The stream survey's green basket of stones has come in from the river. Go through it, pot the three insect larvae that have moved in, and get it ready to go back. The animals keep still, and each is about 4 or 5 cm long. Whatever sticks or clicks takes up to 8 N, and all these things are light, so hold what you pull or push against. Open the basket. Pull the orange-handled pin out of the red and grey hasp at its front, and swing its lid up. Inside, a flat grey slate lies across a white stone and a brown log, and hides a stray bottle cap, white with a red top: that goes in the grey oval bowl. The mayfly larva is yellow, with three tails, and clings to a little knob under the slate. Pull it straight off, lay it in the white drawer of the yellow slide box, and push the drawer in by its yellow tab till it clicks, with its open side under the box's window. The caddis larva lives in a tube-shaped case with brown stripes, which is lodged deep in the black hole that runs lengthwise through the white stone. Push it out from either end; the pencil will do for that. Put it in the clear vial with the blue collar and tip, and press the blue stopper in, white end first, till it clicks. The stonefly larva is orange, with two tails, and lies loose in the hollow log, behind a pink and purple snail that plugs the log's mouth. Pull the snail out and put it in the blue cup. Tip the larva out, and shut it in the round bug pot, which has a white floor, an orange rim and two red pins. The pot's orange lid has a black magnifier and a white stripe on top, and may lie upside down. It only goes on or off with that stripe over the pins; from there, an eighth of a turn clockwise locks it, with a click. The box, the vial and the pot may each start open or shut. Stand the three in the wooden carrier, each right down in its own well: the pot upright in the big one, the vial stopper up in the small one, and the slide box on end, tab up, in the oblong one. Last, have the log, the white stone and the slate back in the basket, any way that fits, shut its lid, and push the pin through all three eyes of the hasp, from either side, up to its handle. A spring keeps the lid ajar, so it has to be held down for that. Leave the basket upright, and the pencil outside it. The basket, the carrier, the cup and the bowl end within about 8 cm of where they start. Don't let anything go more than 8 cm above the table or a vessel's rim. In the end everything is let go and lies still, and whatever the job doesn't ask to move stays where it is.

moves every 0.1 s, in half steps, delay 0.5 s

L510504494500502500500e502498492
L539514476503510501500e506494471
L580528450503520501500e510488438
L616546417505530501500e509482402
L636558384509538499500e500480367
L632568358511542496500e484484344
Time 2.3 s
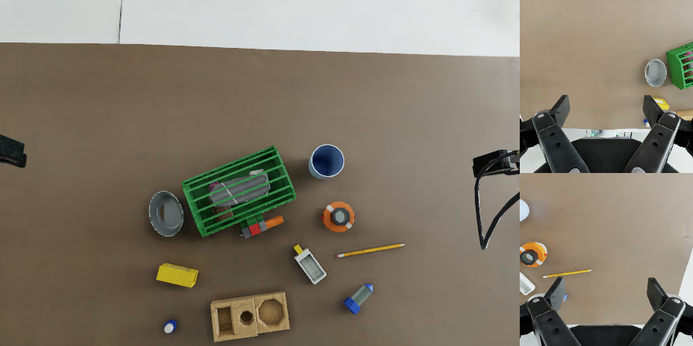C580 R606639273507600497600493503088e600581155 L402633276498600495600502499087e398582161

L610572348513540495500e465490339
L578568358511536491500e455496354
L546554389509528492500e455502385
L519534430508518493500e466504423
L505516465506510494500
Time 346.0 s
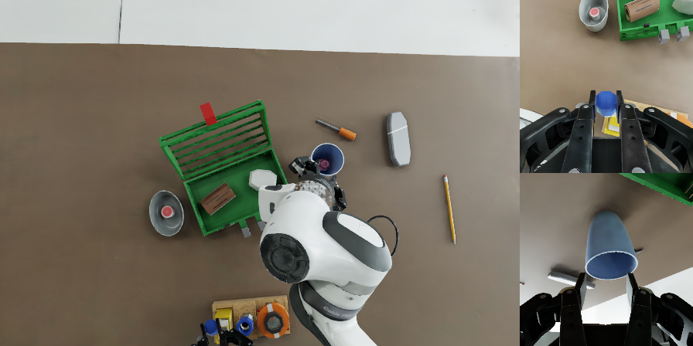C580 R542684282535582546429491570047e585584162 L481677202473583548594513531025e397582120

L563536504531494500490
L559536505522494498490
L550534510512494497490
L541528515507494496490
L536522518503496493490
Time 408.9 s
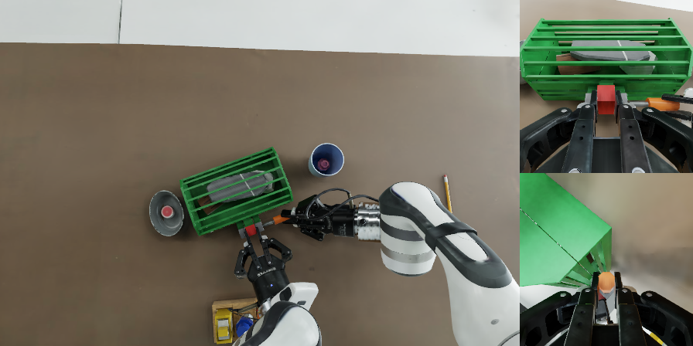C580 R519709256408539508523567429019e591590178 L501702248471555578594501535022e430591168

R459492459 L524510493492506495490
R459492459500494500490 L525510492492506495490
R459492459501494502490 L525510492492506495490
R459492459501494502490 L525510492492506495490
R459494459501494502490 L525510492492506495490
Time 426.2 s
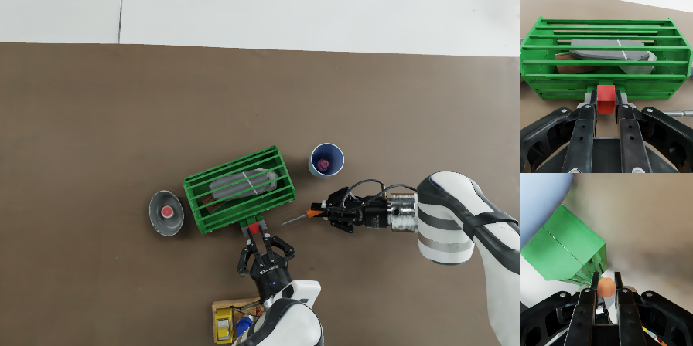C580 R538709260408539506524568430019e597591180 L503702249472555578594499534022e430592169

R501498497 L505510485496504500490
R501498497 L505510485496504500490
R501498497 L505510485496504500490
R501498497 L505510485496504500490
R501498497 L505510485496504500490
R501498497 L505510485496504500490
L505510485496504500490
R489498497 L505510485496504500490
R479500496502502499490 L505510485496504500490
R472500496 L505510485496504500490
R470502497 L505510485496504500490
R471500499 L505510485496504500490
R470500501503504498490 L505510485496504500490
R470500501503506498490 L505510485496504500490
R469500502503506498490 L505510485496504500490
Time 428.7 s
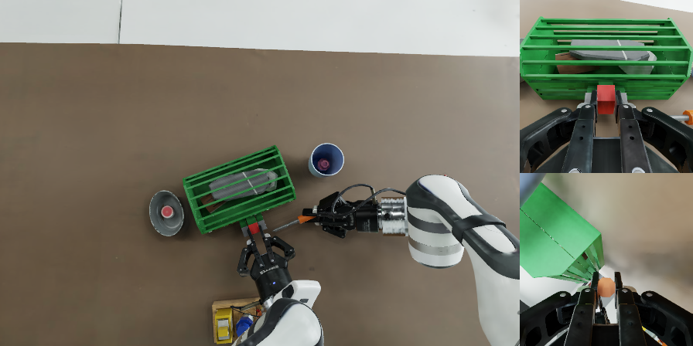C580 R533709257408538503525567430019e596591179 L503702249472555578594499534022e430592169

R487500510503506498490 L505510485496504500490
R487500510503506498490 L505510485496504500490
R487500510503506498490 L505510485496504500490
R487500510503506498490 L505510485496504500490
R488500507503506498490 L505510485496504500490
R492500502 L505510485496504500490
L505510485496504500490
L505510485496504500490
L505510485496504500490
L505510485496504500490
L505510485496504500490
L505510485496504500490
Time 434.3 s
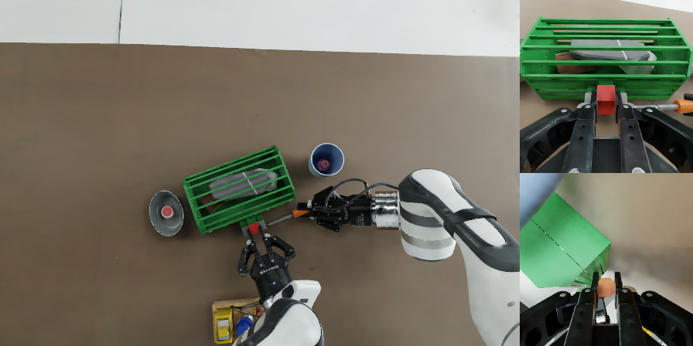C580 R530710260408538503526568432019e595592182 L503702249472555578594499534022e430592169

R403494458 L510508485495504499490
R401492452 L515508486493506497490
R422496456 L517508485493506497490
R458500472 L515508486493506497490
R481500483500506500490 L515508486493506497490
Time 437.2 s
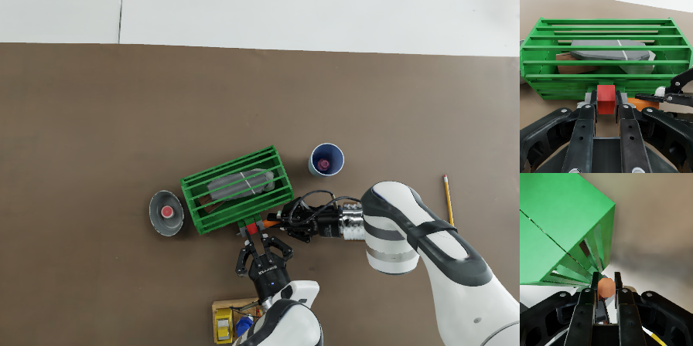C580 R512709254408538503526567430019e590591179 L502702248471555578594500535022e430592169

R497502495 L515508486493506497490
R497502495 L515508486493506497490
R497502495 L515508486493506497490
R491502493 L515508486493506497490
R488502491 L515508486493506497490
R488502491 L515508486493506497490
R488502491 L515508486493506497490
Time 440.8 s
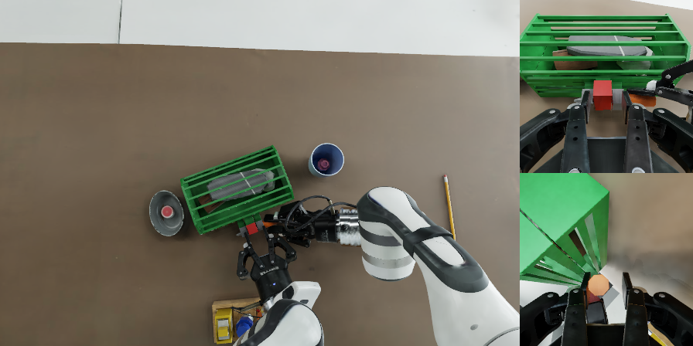C580 R510710252408539504526568432037e589590178 L503703248472556578594500534039e431592169

R582440486 L509406437
R573422482497496502500 L502390445
R558402480494496501500 L496374458
R548388478493496500500 L491364466
R533414478493496500500 L486396476
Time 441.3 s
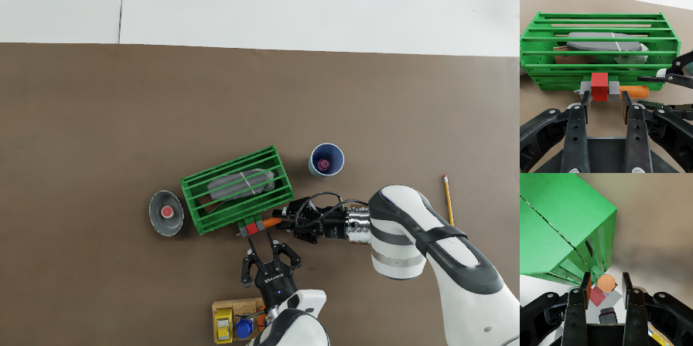C580 R516708255408539508524569432037e591589176 L506701243472556578594499534039e431591167

R522446478493496500500 L482430485
R514480477491494501500 L479464492
R511500479490494499500 L478484494499498505500
R510506485488494500500 L478490494499498505500
R510504489490494499500 L478490494499498505500
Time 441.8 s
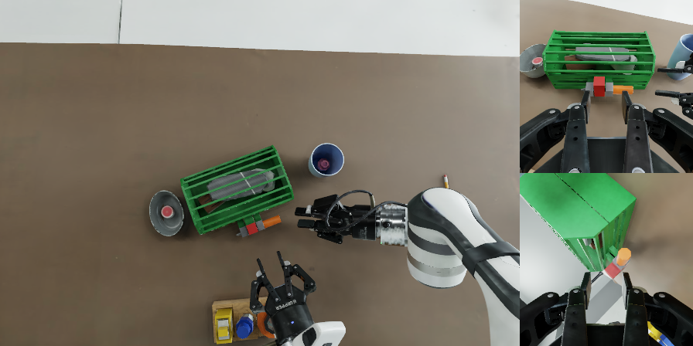C580 R527694256408538509523571434037e596584166 L510684234473556578594498534039e427587159

R509502492490496499500 L478490494499498505500
R509502492491496501500 L478490494499498505500
R509502492491496501500 L478490494499498505500
R509502492491496501500 L479488496
R509502492491496501500 L485488498
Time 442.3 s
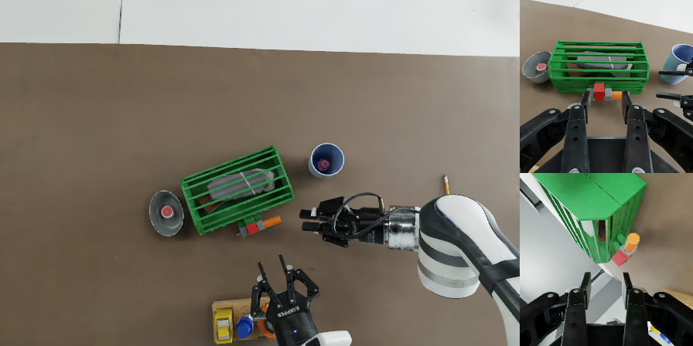C580 R528689254408538509524572434037e597582160 L511679233473555579594497534039e425586156

R510502494491496501500 L487488498
R509502495491496501500 L490490499
R506502499493496500500 L490494499
L493494500
L493494500
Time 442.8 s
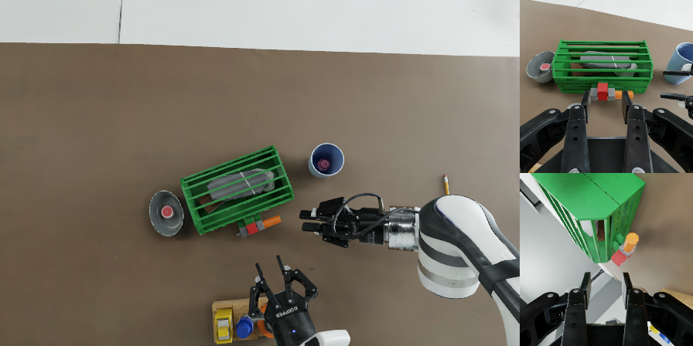C580 R528689254408538509524571434037e597582160 L509679233471556578594499535039e425586156

L493494500
L493494500
R500500504 L493494500
R500500507 L493494500
R500502507 L495494499
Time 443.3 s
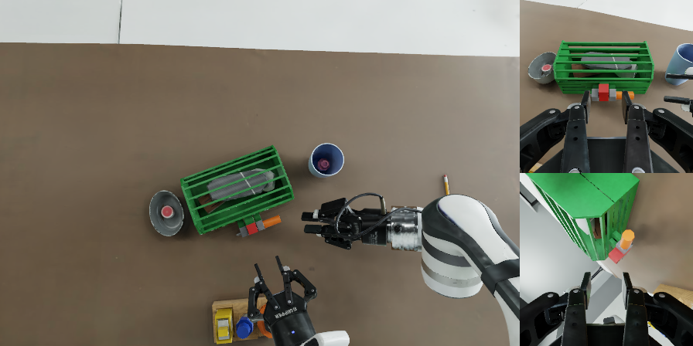C580 R530689252408538507524570433037e597582160 L509679233471555578594499535039e424585156

R499502505 L496496500
R499504505
R500504504
R500502504
R499502505 L503502501
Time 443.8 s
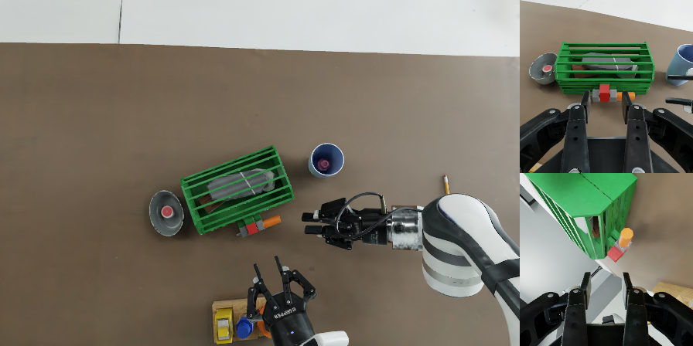C580 R530689252408539505525569432037e597582161 L508678232471555578594500535039e424585155

R499502505 L503502501
R499502505 L504502500
R499502505 L504502500
R499502505 L504502500
R499504505 L504502500
R499504503 L504502500
L504502500
L504502500
L504502500
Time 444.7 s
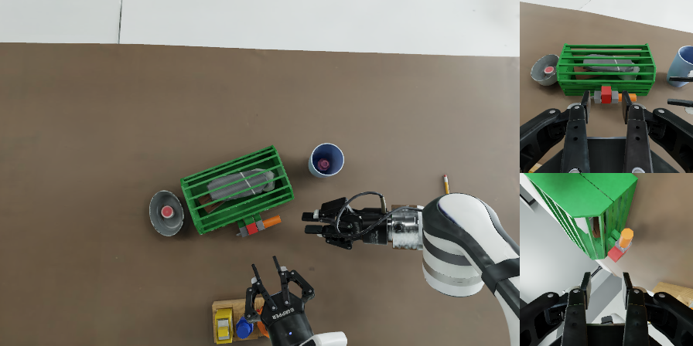C580 R530689252408539505525569432037e597582161 L507677233471555578594500535039e423585155

L504502500
hold
hold
hold
hold
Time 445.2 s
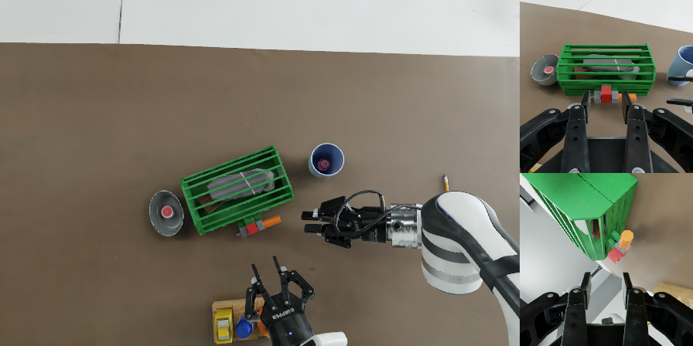C580 R530689253408539505525568432037e597582162 L507677232471555578594500535039e423585155

hold
hold
hold
hold
hold
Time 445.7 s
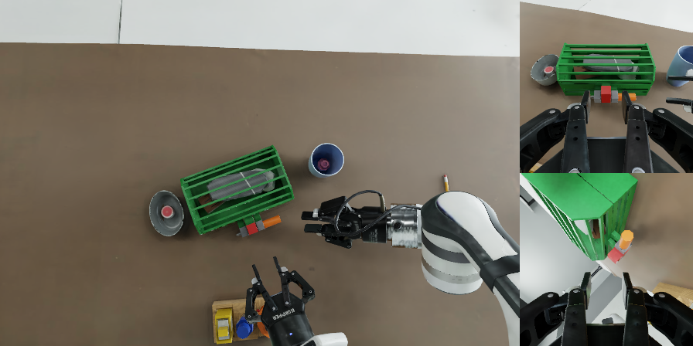C580 R530689253408539505525568432037e597582162 L507677232471555579594500535039e423585155

hold
hold
hold
hold
hold
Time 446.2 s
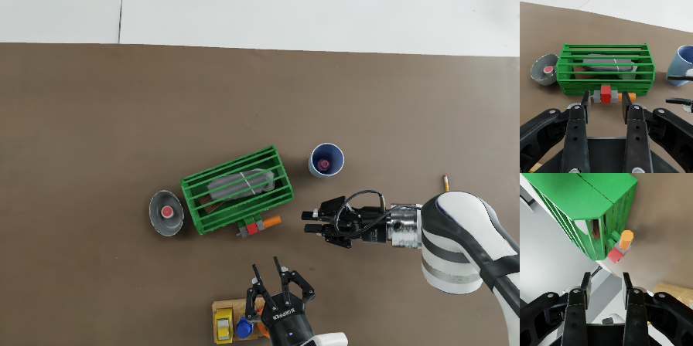C580 R530689253408539505525568432037e597582162 L508677232471555578594500535039e423585155

done
